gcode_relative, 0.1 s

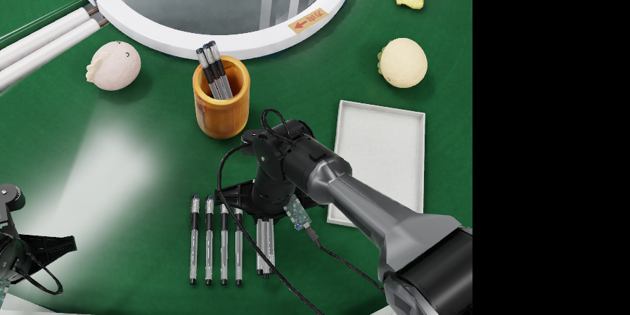R 312 -69 44, -4 5 -100, -1 100 5, 26. L 227 286 76, 23 12 -97, -30 95 5, 9. Camera 7 -9 850, 45 -1 -89, 0 -100 2

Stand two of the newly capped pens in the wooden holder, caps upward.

T1 G91 G1 X4.6 Y0.3 Z9.9 A0.9 B-2.2 C2.5 S21.6
T2 G91 G1 X0.0 Y0.0 Z0.0 A0.0 B0.0 C0.0 S9.0
